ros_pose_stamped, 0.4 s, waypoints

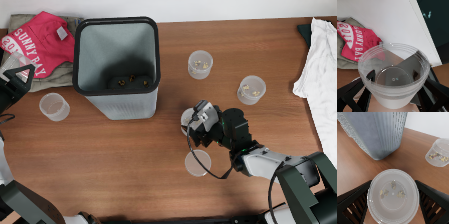R 329 -55 67, 61 61 -51, 70 -71 -2, 84. L 409 406 253, 88 -35 -33, -1 -71 71, 79. Camera 26 37 922, 36 -1 -93, -4 -100 0
right_pose: {position: {x: 0.3287, y: -0.0552, z: 0.0666}, orientation: {x: -0.805, y: -0.327, z: -0.455, w: 0.194}}
right_gripper: {position: 0.0836}
left_pose: {position: {x: 0.4089, y: 0.4058, z: 0.2533}, orientation: {x: 0.794, y: 0.189, z: 0.473, w: 0.332}}
left_gripper: {position: 0.0795}

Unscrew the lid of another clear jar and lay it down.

right_pose: {position: {x: 0.3265, y: -0.0566, z: 0.1207}, orientation: {x: -0.798, y: -0.329, z: -0.465, w: 0.197}}
right_gripper: {position: 0.0432}
left_pose: {position: {x: 0.4010, y: 0.4877, z: 0.1296}, orientation: {x: 0.813, y: 0.088, z: 0.565, w: 0.108}}
left_gripper: {position: 0.0385}
